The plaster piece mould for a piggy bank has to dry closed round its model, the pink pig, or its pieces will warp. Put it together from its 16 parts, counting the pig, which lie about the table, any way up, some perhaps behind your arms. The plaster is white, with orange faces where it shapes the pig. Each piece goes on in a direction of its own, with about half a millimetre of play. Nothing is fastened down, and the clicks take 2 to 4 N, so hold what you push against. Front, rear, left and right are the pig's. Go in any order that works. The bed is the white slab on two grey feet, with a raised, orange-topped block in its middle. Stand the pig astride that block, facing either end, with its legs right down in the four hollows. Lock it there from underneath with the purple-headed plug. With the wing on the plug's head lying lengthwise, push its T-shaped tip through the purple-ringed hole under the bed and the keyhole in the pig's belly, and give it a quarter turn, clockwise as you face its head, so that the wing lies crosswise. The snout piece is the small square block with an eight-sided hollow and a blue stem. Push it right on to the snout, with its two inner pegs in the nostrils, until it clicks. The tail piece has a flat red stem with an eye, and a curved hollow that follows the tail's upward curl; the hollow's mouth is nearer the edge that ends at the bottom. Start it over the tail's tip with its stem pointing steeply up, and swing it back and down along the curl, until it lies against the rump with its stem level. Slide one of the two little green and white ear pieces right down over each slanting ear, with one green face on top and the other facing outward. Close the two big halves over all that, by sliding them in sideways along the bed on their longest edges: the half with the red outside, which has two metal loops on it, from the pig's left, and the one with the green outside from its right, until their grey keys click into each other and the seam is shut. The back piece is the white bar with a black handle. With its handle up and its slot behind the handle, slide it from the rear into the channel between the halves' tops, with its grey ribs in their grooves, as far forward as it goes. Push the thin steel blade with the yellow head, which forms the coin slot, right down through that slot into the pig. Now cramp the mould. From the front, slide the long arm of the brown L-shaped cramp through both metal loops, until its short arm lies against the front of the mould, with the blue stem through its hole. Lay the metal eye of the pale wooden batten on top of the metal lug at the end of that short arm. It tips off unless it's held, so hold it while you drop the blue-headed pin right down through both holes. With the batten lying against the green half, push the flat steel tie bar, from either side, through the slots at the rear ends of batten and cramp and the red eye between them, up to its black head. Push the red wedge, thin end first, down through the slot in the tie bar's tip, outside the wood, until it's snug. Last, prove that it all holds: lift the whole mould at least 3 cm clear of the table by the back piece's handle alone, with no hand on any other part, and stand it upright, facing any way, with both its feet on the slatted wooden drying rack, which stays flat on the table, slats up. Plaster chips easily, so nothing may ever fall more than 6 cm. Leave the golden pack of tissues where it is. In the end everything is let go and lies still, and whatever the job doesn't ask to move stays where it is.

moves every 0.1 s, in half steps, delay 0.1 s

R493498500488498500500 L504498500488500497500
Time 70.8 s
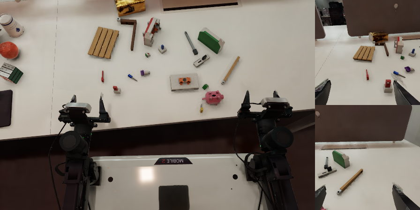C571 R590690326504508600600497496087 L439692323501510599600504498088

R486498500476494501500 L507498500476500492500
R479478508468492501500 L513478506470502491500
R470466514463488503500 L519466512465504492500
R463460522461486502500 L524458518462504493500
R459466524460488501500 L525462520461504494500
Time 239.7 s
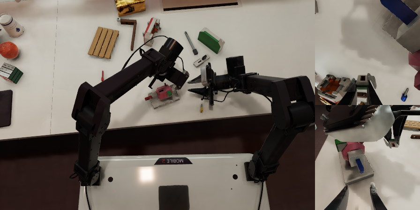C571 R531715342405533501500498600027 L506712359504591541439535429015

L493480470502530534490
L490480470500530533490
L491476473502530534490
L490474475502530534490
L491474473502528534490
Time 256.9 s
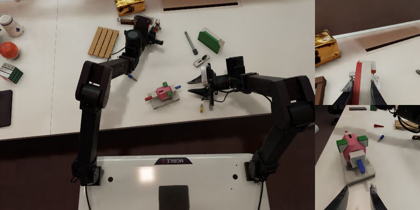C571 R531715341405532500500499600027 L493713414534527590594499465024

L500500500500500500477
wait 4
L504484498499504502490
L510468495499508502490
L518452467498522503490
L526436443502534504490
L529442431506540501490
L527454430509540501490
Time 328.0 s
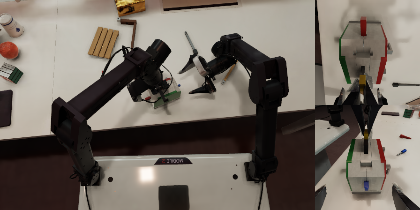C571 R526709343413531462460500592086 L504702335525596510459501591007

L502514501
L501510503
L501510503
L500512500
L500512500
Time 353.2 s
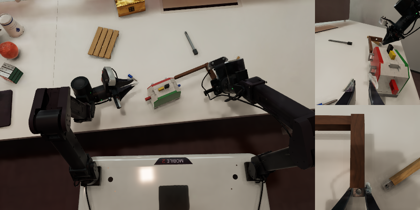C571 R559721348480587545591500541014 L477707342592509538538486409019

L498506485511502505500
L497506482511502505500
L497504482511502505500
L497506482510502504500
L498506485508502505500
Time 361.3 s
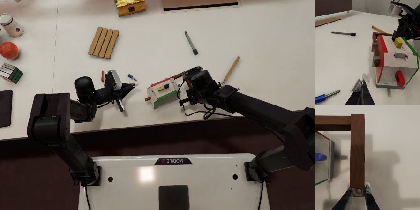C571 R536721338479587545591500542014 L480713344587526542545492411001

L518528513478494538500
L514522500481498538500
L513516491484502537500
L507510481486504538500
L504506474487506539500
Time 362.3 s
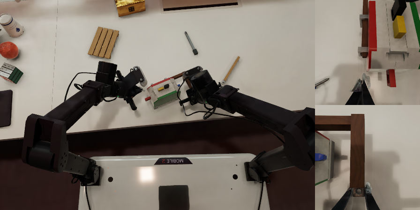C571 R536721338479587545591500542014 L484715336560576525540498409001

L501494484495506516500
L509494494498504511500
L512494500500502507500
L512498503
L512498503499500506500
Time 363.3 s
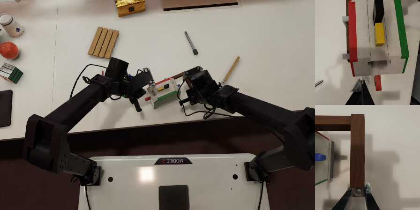C571 R536721338480587545591500542014 L488714334554582520535499406001

hold
hold
hold
hold
L503500502
L507500504
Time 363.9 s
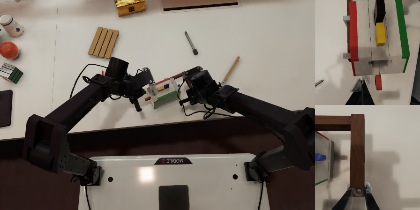C571 R536721338480587545591500542014 L488714335553582520536499407001

L508500503
L510500504
L507500504
L502498504
L501498503
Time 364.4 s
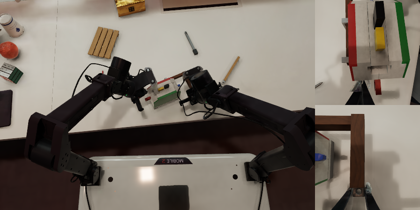C571 R536721338480587545591499542014 L490714335553583519536499407001

L502498504
L502498504
L501498503
L501498503
L502498504
L501498503
L501498503
L501498503
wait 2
R485500493499502502490
R473500486
R466500483
R467500484
R472500487
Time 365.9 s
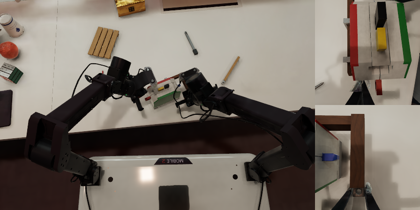C571 R531721336480587546591499541014 L489714335553582520536500407001

R478500491
R482500491
R484500492
R484500492
R482500491
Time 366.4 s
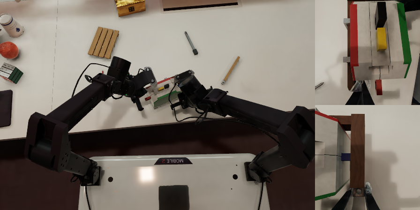C571 R527721334480587546591499541014 L489714335553582520536500407001

R485500493
R489500495
R492500497
R494500499
R496498500
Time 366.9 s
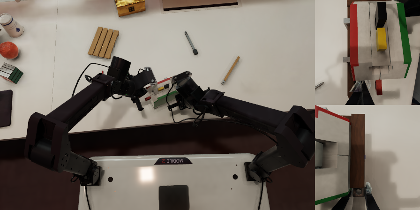C571 R525721334480587545591499541014 L489714335553582520536500407001

R497500498
R497500498
R496500500
R496500500
R497500498
R497500498
R497500498
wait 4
R496500500499498502514
R496500500499498502512
R497498501500498500510
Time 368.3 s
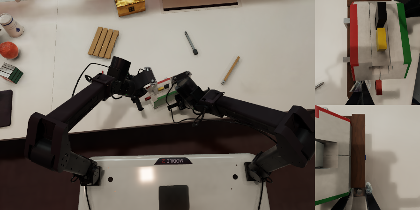C571 R524721333479587545591501542024 L490714335553582520536499407001

R505498503
R505498503
R505498503
R511490497501502498500
R515482491500504496500
R516464482
R515452476501502498500
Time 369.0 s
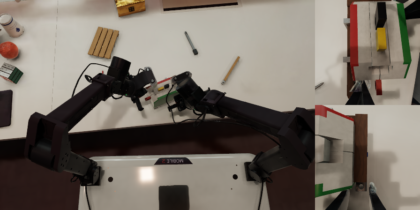C571 R526718331481587545591499542025 L490714335553582520536499407001

R510464485
R506486494
R505500496
R504500498
hold
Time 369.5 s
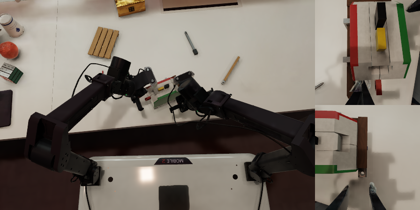C571 R527713330480587545591499542025 L490714335553582520536499407001

R504500500
hold
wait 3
R505482492498498499500
R510462480497496498500
R503460514
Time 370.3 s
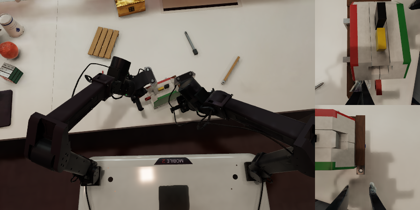C571 R528710328481587545591499541025 L490714335553582520536499407001

R497468550497498498500
R494480567497500498500
R499488570
R500496568
R501498569496498500500
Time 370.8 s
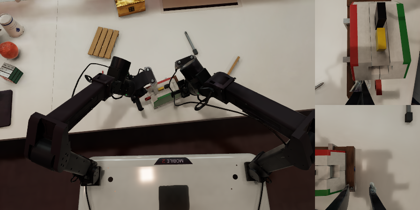C571 R529704345483588545592498539025 L490714335553582520536499407001

R504500569
R509500569
R511502568497498501500
R513502570
R517504567
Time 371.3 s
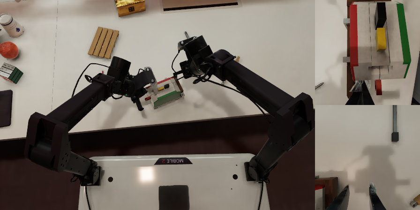C571 R532704361484588544593498537025 L490714335553582520536499407001

R520506567499498502500
R522508566
R525508565501498503500
R529506567
R514504542
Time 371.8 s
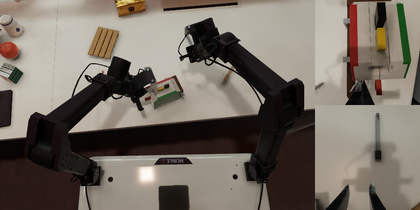C571 R539705378485588545594498535025 L490714335553582520536499407001

R511514540501498503500
R511524547
R519530557501500503500
R513518539
R497520527
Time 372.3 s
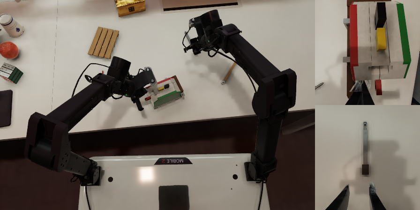C571 R545711388486588545594499533025 L490714335553582520536499407001

R483524520502496504500
R482530517
R486526515
R489518514
R487514513
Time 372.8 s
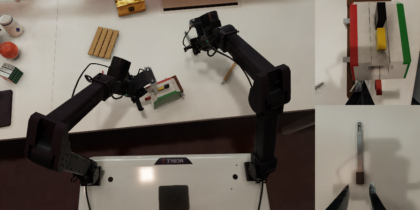C571 R544717390486588545594499533025 L490714335553582520536499407001

R488512511
R488512511
R489512510
R489512510501496503500
R490506508
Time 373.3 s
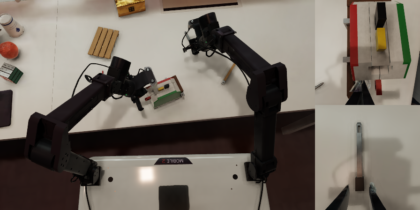C571 R543720392486588545594499533025 L490714335553582520536499407001

R491502506
R493500503
R493500503
R492500502
R493502500
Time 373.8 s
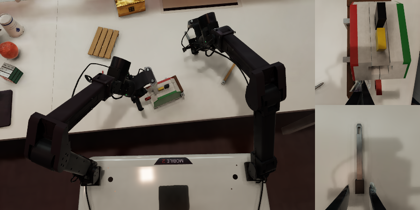C571 R542720393485588545594499534025 L490714335553582520536499407001

R496502500
hold
hold
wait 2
R497516508
R496526514
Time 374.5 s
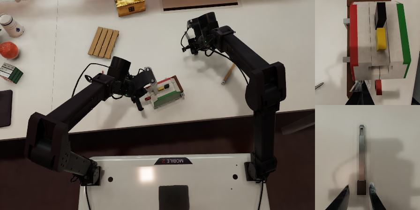C571 R542721393484588545594500535025 L490714335553582520536499407001

R495528516
R495512511
R497506512
R497506512
R496510510
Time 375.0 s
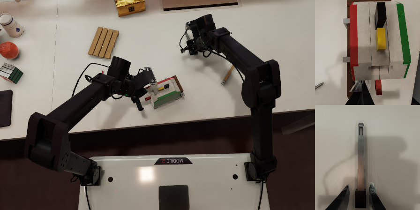C571 R541727395484588544594500535025 L490714335553582520536499407001

R497510508
R496508510
R495508511
R497506508
R499500506
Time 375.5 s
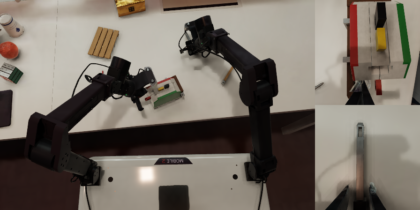C571 R540729397484588544594500535025 L490714335553582520536499407001

R500496504
R501496503
hold
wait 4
R499498502500500500475
R499498502500500500475
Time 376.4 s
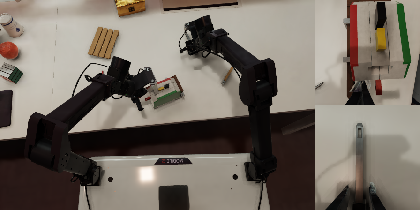C571 R540729397484588545594500535012 L490714335553582520536499407001

R500500500498500499488
R501502498498500499491
R499502497498500499491
R500500500500500500491
hold
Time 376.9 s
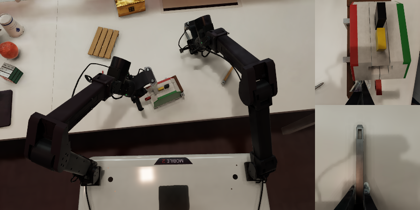C571 R540729397484588545594500535010 L490714335553582520536499407001

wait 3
R496478491495502504491 L487492506506498494527
R492456483490504508491 L473484509514496490527
R475448472484508518491 L483474532524490480516
R459444467479514529491 L500474545529486476500
R452460460474516533491 L512466552532486471500
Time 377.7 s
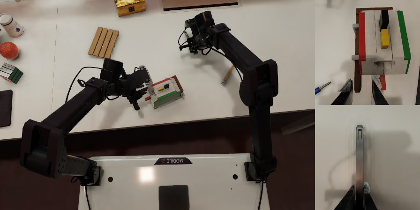C571 R537722394478590537595511530010 L488710339562572531539505408027

R452472456472516534491 L515456552533488469500
R455476455471518531491 L511454547533488469500
R455472455469518530491 L508454540531490470500
R455468455469518530491 L503458530531492470500
R456468454468518529491 L502460523531492470500
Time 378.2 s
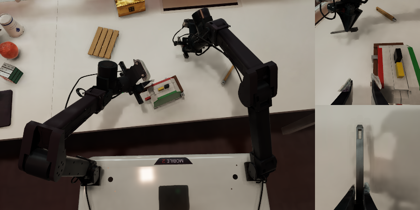C571 R527718384461590521592538512010 L493701347575545548546516413027

R459470453466518528491 L498466511531494470500
R458468455466516528491 L495466504532496471500
R460468454465516525491 L489470491531498472500
R460468454464516524491 L487470480531498472500
R461470452462518523491 L506472487526498476500
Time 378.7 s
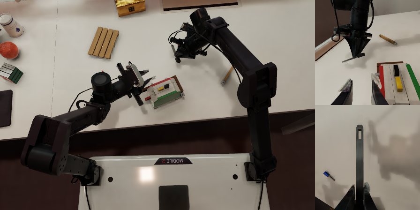C571 R518714375446584504583554487010 L493695344583515554550523416027

R463470453460516522491 L527472498523500479500
R466472453460516520491 L519480507515496488500
R468472454460516520491 L500490512506492494500
R468476454458514518491 L489496514501490498500
R470476453456514517491 L490500513500490500500
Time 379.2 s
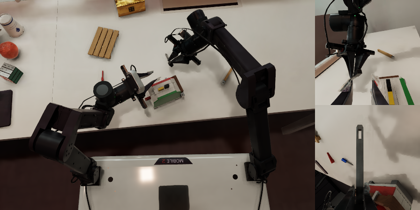C571 R511709366435575489572557460010 L498691342586502551549527417027

R472476454457514516491 L490502513500492500500
R471478456455512515491 L488502511500490500500
R474478455457512513491 L492500509500494500500
R474476458457512513491 L495500504
R483484471469508509491
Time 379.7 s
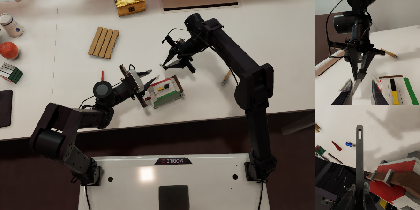C571 R505705357426563476562547437010 L497691344584502554552527419027

R485480474473506509491
R488482474471506508491
R486482473469506509491
R489484476477504507491
R489486479480502506491
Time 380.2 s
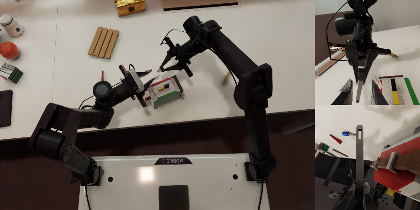C571 R503702354422555470556539427010 L497691344584502554552527419027

R491486480480502506491
R489484479477504507491
R489486479475504506491
R490486482478502505491
R492488486485502505491
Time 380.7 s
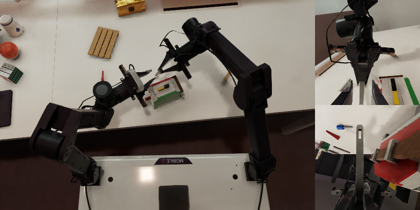C571 R501701351421550465553530421010 L497691344584502554552527419027

R495492490491500504490
R497492493493500503491
R497490493495500504491
R498492492495500504491
R498492492495500504491
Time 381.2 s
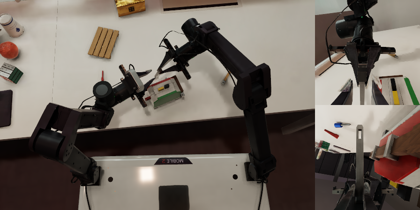C571 R501701350420549464553528420010 L497691344584502554552527419027

R498490496
R497490498
R499494497
R498494499
hold
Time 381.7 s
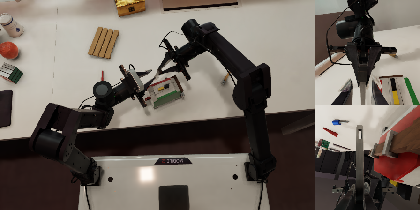C571 R501700350420547464553528420010 L497691344584502554552527419027

hold
hold
L513502510
L522504518500498500500
L524504522
L515502514
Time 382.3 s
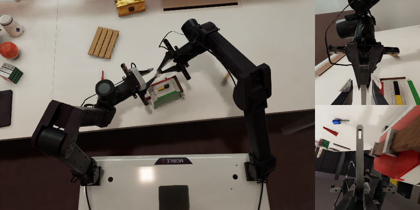C571 R501700350420547464553528420010 L500692347583502556553527420027

L513502510
L515502510
L517500511
L515500510
L515502510
